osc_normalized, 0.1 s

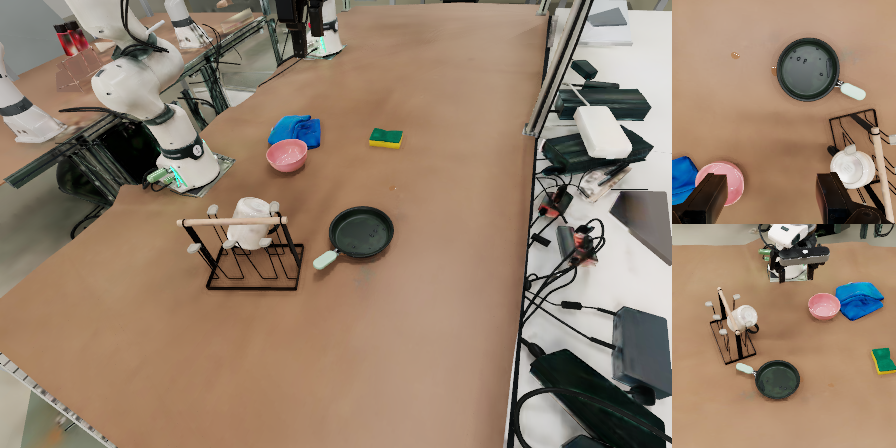R 526 -11 439, -7 -1 -100, 12 -99 0, 63. Camera 838 -531 641, -35 56 -75, 91 41 -12

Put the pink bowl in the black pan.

[-0.047, 0.022, -0.067, 0.014, -0.001, 0.038, -1.00]
